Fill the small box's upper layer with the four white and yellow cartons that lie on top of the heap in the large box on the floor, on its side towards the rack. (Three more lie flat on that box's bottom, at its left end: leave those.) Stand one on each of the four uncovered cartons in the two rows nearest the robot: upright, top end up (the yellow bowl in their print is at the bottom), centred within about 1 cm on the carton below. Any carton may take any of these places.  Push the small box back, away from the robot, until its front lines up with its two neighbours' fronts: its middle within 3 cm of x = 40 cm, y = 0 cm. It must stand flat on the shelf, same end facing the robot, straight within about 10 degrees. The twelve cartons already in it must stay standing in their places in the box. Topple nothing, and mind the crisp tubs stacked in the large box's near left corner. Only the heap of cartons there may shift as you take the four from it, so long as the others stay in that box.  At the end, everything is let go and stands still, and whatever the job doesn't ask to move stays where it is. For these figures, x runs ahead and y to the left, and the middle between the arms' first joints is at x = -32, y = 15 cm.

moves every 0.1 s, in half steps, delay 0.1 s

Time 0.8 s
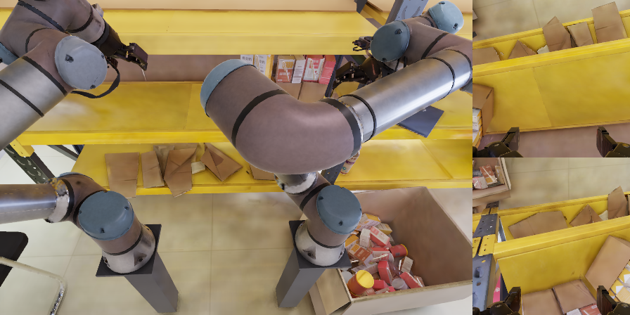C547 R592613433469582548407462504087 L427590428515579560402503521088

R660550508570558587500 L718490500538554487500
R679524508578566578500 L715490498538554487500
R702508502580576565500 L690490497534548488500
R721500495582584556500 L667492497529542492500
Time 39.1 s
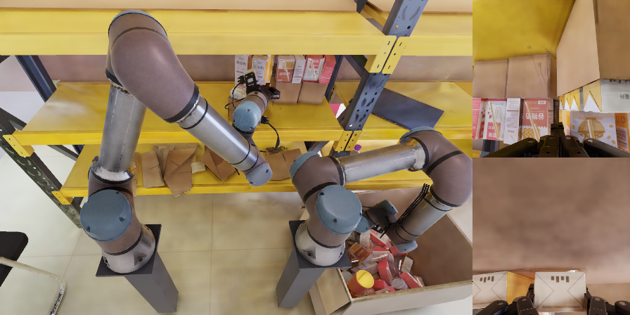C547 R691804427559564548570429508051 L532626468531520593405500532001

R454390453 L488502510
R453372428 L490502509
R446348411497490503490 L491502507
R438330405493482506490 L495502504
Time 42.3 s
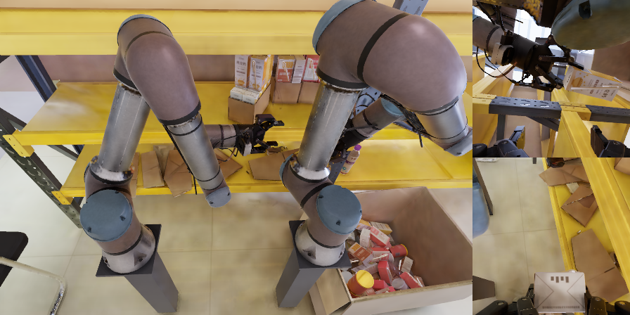C547 R580661408464590522515482597051 L543643415595517525489597478077

R494496500 L581592486375532470500
R496498499 L582596490377532474500
L581596492377532476500
L581596492377532476500
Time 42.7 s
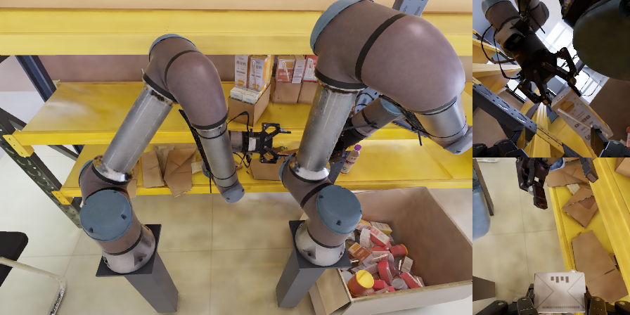C547 R580660408464590522514482597051 L553654412599511505495575434077

L571586493388530479500
L564578493400528482500
L548562495423522486500
L536548496441516489500
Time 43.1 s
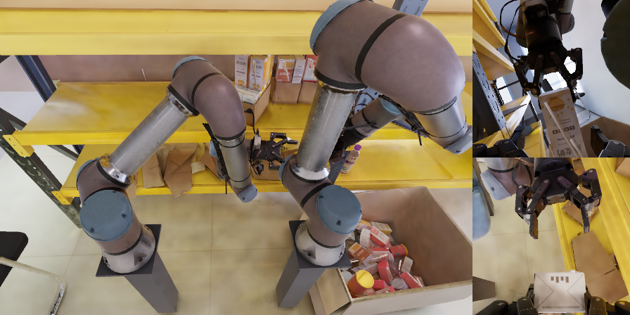C547 R579660408464590522514482597051 L562664412600500490491537407077

L524532497463510494500
L514520498478506496500
L508512500489504497500
L504506499494502500500
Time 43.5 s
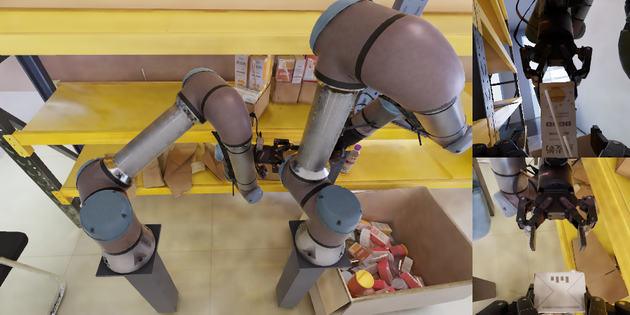C547 R579660408463590522514482597051 L565668411599494486487519403077

L502504499
hold
hold
hold
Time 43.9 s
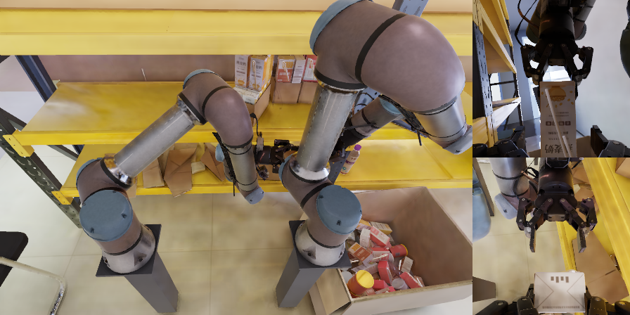C547 R579660408463590522514482597051 L566668411599494485486517402077

L514500498
L528498494498500499500
L557494488496502499492
L584490481496502499492
L586490482496502499492
L583492483
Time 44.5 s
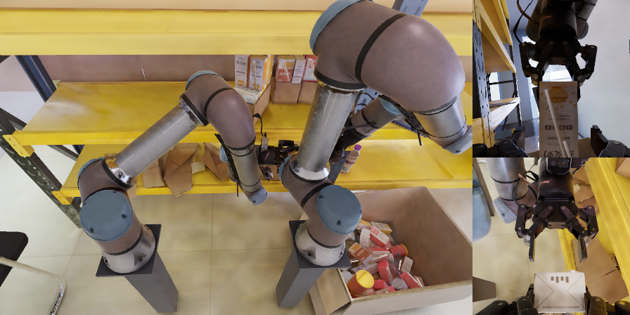C547 R579660408463590522514482597051 L571668410599493485486515402074

L559494488
L537496492
L522498496500500500462
L512498497500500500462
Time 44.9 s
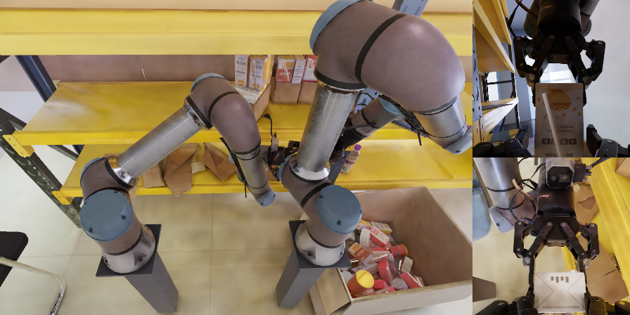C547 R579660408463590522514482597051 L579667409599493484485514402068

L506500498500500500462
R500498500
L502500499500500500473
L502498499500500500479
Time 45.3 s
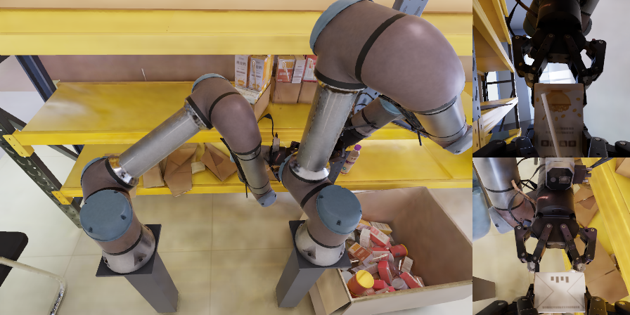C547 R579660408463590522514482597051 L580667408599493484485514402051

R500498500500500500525 L502498499500500500480
R500498500500500500525 L502498499500498500480
R500498500500500500525
R500498500500500500525
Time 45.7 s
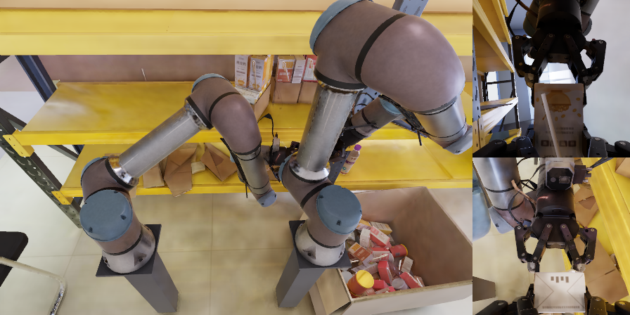C547 R579660408464590522514482597052 L580667408599493484485514402051

R498488501500500500523
R500478500500500500507
R500448500 L502496499
R500420500
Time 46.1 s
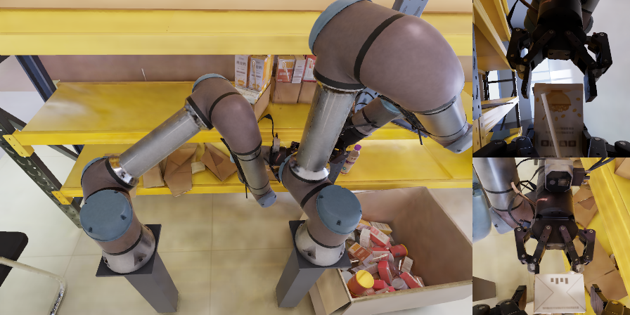C547 R579659408464590522514482597075 L580668408599494485486514402051

R510408499 L488498501
R520404497 L476498503
R552424492 L444498507
R580444488 L413498514
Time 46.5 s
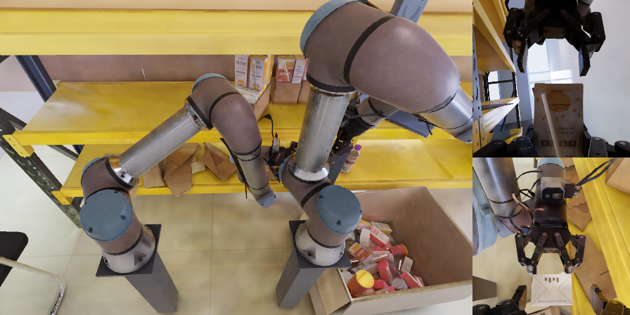C547 R580649408463590522514482597076 L579667408599493485486514402051

R616468484500500500494 L383486518522496504490
R644486481500502500494 L360472520541492507490
R650524479503508497494 L370454517570484514490
R648560480507514494490 L383438514592478516490
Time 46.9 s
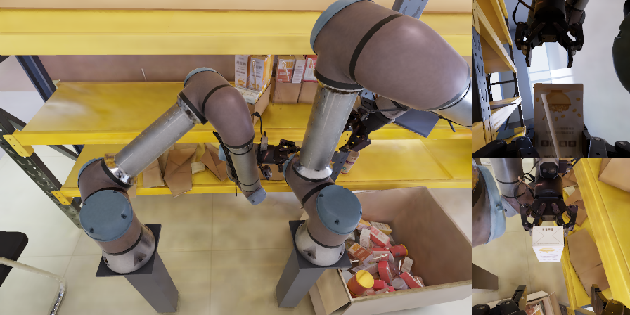C547 R593644406464590522514482597074 L567666410599496486488521403051

R640606482509522489500 L401428511605474521490
R633640486513530486500 L413422510614472522490
R629668487516534483500 L420420510619470525490
R627682487518538483500 L425418506622470526490
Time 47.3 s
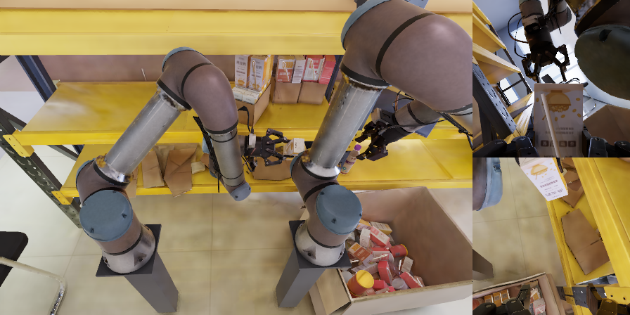C547 R610654404469591528522478595066 L554657412600506498494558419051

R627692487517540481500 L424418511624470528490
R625696488519540480500 L421418514623470530490
R623698489519542480500 L415420522622470537490
R622700491519542480500 L410422527619470542490
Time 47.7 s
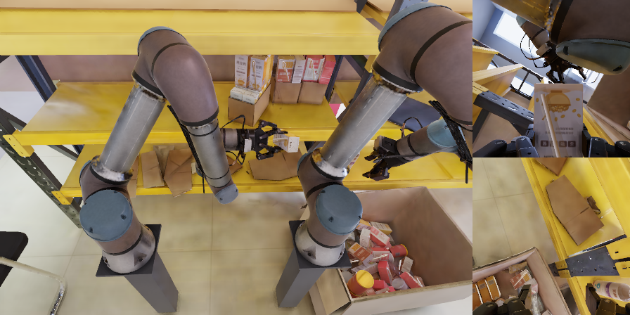C547 R626676403482590539534468588065 L545647413598514516494590457051

R615704495519542480500 L402424537617470548490
R610706499519542480500 L397426547613470554490
R601710505521544478500 L389430558609468563490
R592714512521544478500 L384432568604468569490
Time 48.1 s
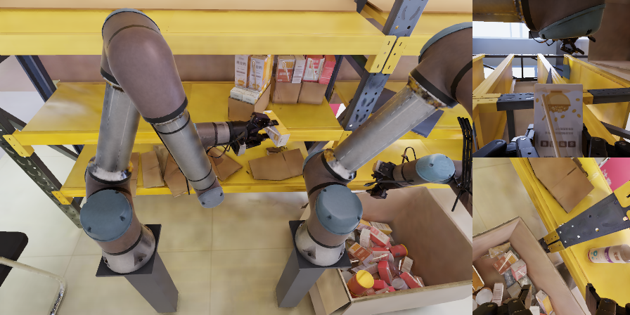C547 R640701402498588548546458578065 L534637417591519537479598503051

R582716519521546478500 L378436575601466574490
R573720525521546478500 L374438583599464578490
R563722532523548477500 L371438588595462581490
R556722536523548477500 L367438589593460582490
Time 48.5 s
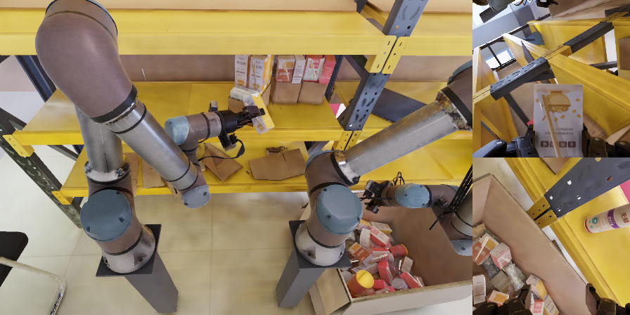C547 R652727404516583554555447565065 L520629426578523559449578537051

R549722542523548477500 L367438591591460583490
R544722546523548477500 L367438591591460583490
R544722546523546477500 L391442609584462576490
R544722546523544477500 L413444626578464570490
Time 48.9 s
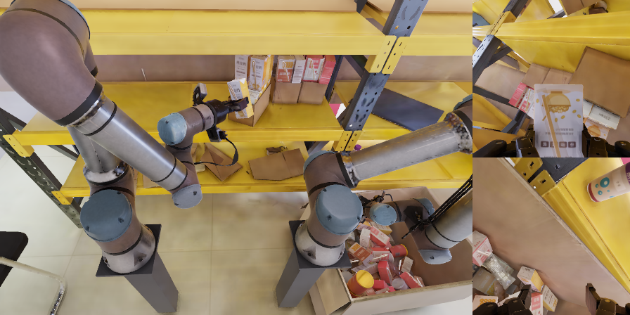C547 R659754409535575556561436547065 L504622437559519579422538550051

R544722546521542480500 L454458635558472552490
R546722545519538480500 L489470640539480537490
R548718545518534483500 L510482618522488521490
R549716542517530485500 L520490594511494511490
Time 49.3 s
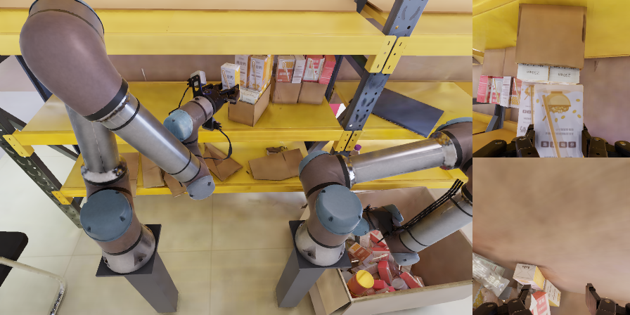C547 R665780414551566554562427531065 L497616453545509589411505545051

R546696539513524488500 L517496562505498505490
R541676534510520491500 L513498538
R530636527509516493500 L508500521
R522604521505512495500 L505502511
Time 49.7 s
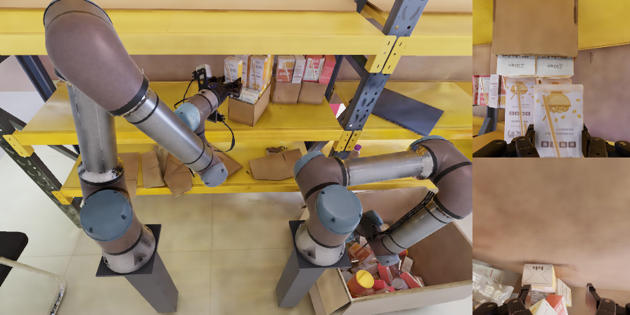C547 R671804419561560552560423520065 L499615461543507590410500543051

R512566513503508497500 L504502507
R507540509 L503502503
R501522504 L503502503
R499512502
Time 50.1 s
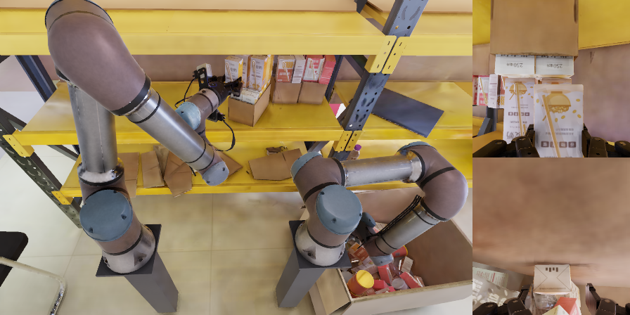C547 R674814421564558550560421516065 L499615462543507590410500543051

R496506501
R496504501
R496504501
R496504501
R496504499
R494502500
R494502500
R494502500
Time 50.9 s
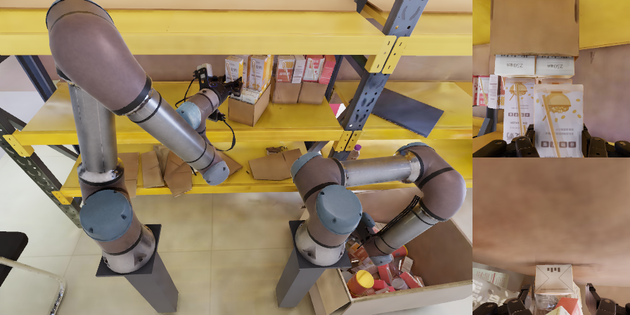C547 R674815421564558550559421516065 L500615462543507590410500543051

R494502500
R494502500
R496502499
R496502501
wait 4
R508508506 L502502508
R516516512499498498500 L504506515
R532532524 L510508528
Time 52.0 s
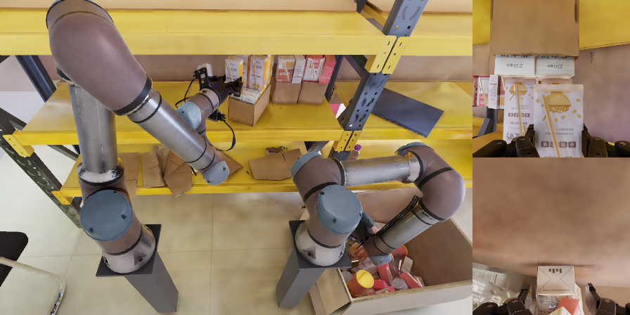C547 R674815421564558550560421516065 L500615462543507590410500543051

R545544535498496499500 L518508541
R545546535 L522508548
R545542533 L525506551
R531530522500498500464 L524508547
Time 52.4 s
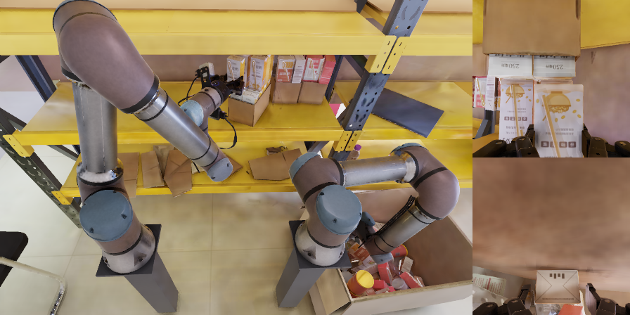C547 R678819425564558551559421517065 L501616467543507590410500543051

R520518513500500500464 L521508544
R512510505500500500464 L515512531
R506504500 L510514520
R495492497500500500474 L505512511
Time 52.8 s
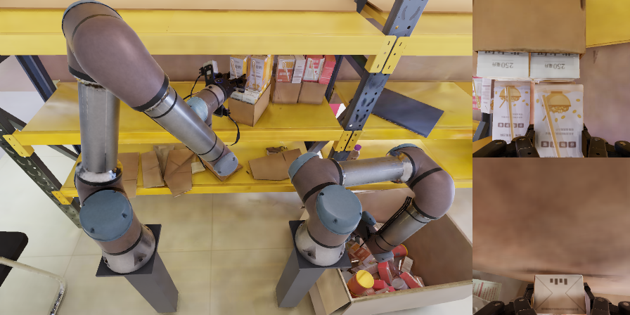C547 R681822427563558551559421517053 L504617472543507590410500543051

R488478493500500500479 L504508505
R470456490500500500479 L501504504
R455436486500500500479
R456408475 L501500502500500500514
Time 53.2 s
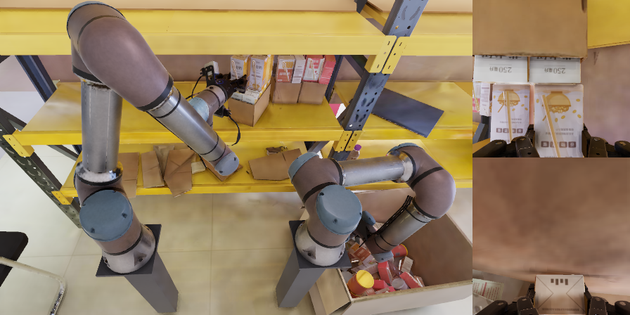C547 R678821426563559551559421517051 L504618473543507590410500543051

R459386464
R472358443 L495500491
R484336428498496501490 L490500480
R482312426493488504490 L476500453
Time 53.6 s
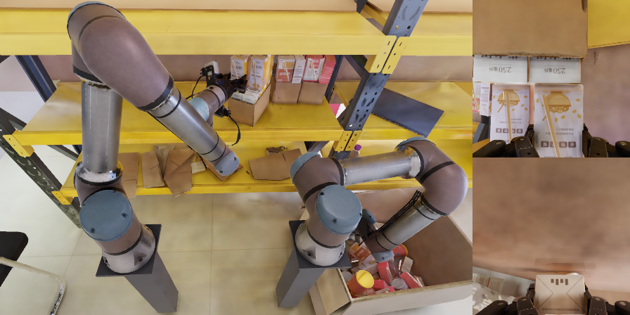C547 R673808422563559551559421517051 L504618472543507590410500543059

R474294430488478508490 L466500429500500500490
R461282440483468513490 L464504402495502495512
R448276448480460516490 L467508382487506489512
R440272454478456519490 L500518380470514473512
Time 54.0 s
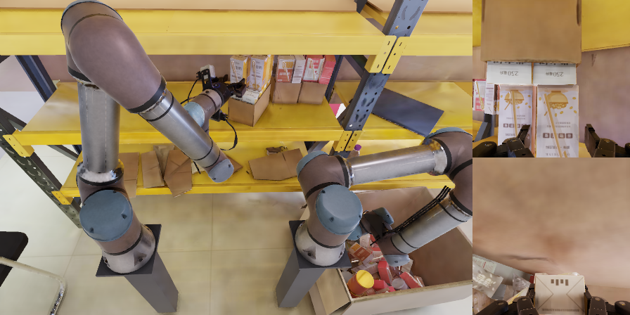C547 R670785414557563553560424526051 L501618465543507590410501544061

R434270458477454521490 L530528384454520461519
R433268460477452521490 L563540383435528445510
R431268461477452521490 L589548380421534433500
R423270463477452521490 L604554375413538425500
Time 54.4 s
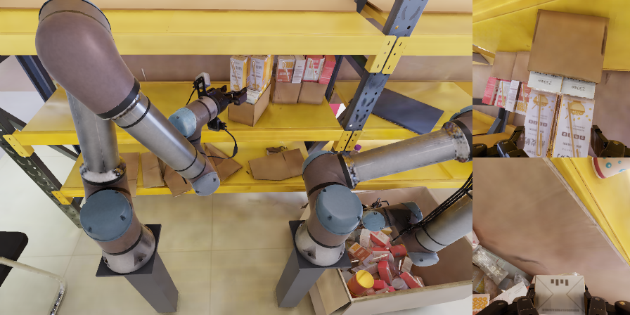C547 R663758408541573555560433545051 L503621451552515584415522548077

R416272465477452521490 L614558371407540420500
R401278472477452521490 L617558370405542419500
R390282477475452522490 L617560370403542419500
R373292483477452521490 L617562376399542422500
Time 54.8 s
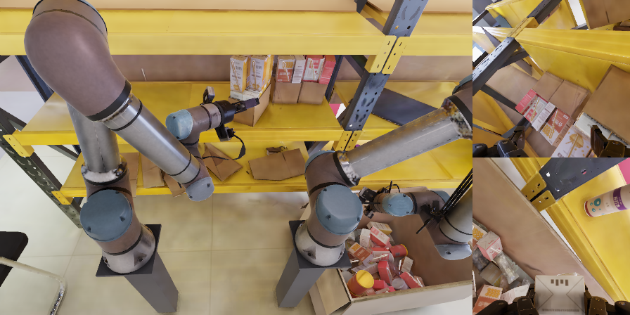C547 R653731404523581553554444562051 L517627436571522567438564544076

R360300489477454521490 L614564381396540423500
R344312498477454521490 L612568396391538429500
R333324503478456519490 L608572410387536436500
R322334508478458519490 L602578426383534443500
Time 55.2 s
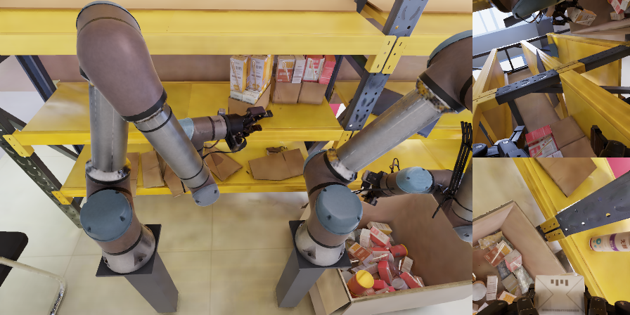C547 R637707403505588548545455577051 L531635422588520544470594517076

R314342512480460518490 L597584440378534451500
R309348516480460518490 L592590458376532458500
R307350516480460518490 L589594469374532464500
R307352516480462516490 L586596480373532469500
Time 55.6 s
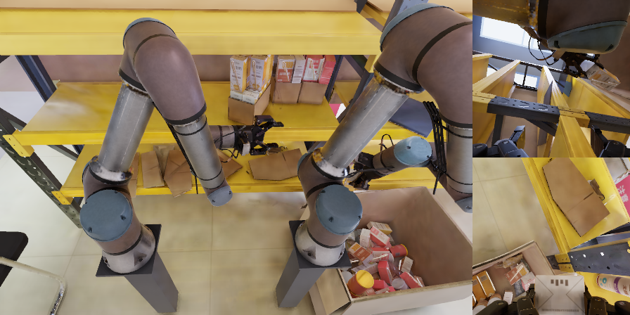C547 R616688404491591540534466587051 L544645414596515522491595472076

R309354516480462516490 L583598485372534473500
R329368512481466516490 L580598490373534475500
R346382512483470513490 L579598493373534477500
R380408508488476510490 L569590493384532478500
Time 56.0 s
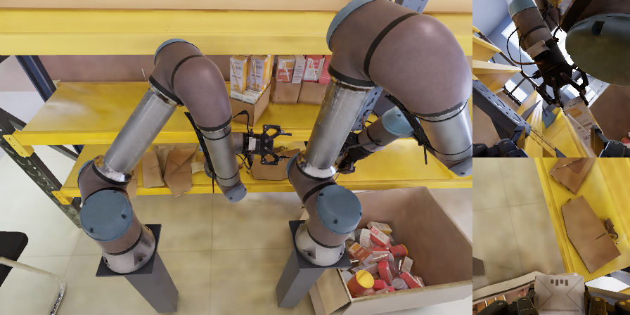C547 R593671407479593529522475594051 L554656412600509501495569427076

R408428505490482507490 L563580495395528481500
R441452504495488504490 L546564495419522485500
R465470501497492503490 L536548496439518490500
R482484501 L522532498461512494500
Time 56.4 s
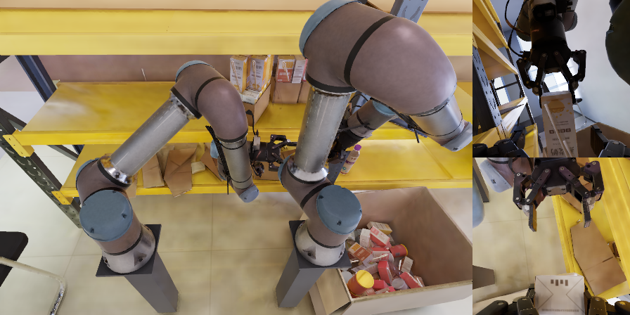C547 R581662407473594523515480597051 L562666412599498488490532406076

R492492500 L512520499476508496500
R498496501 L506510498487504497500
L502506499494502500500
hold
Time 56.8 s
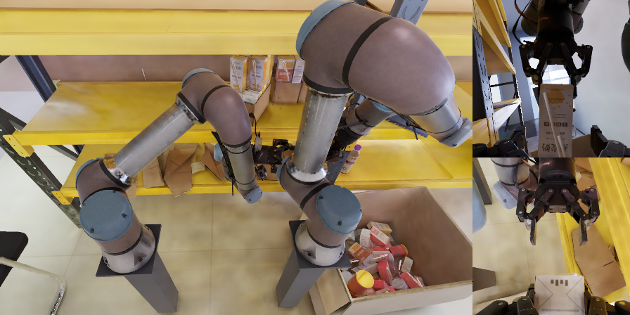C547 R579660407472593522513481597051 L564669411599494485486520403076

hold
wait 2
L508502500500500500500
L516500500501500498500
L541498497503500495492
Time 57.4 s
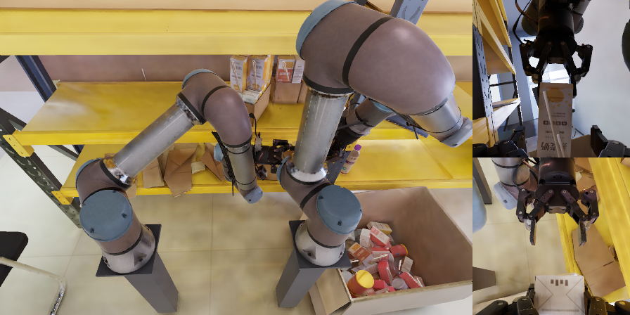C547 R579660408472593522513481597051 L564669411599494485486519403076

L562496493506500492492
L576494489506500492492
L586494489504500493490
L575494487
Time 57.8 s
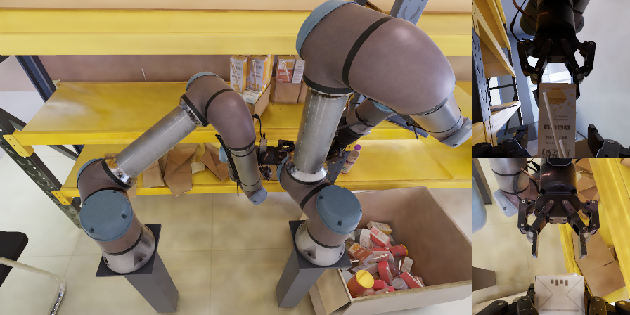C547 R579660408472593522513481597051 L570668411598491484486521403069

L563494489
L543496492
R500500500 L528498494
R500498500 L516498498500500500464
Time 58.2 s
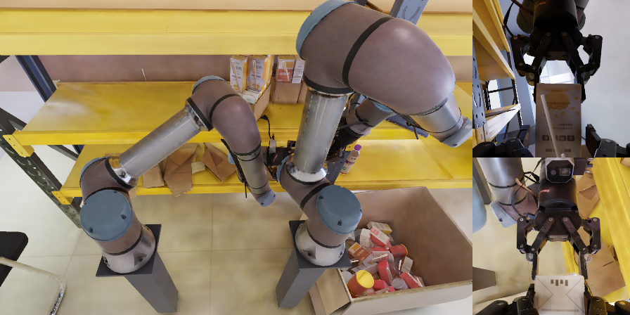C547 R579660408472593522513481597051 L578668410598490484487522403066

L508498498500500500464
L504500499500500500464
hold
L502498499500500500476
